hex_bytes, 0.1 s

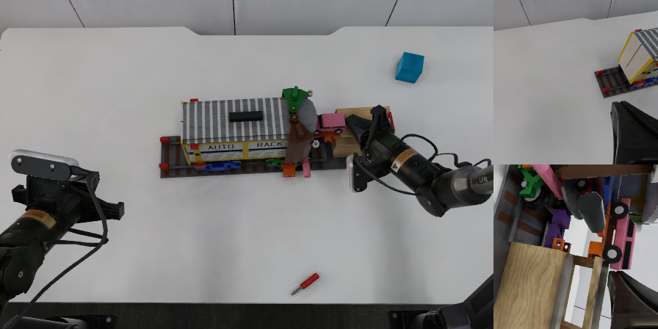R 208 709 385, -48 37 79, -23 -93 29, 0. L -258 612 228, 14 65 75, 98 0 -18, 0. Camera 845, -1 92 38, 100 1 0

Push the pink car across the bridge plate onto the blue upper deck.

81E80680E7FC81E7F7FFF800800800800800800FFF
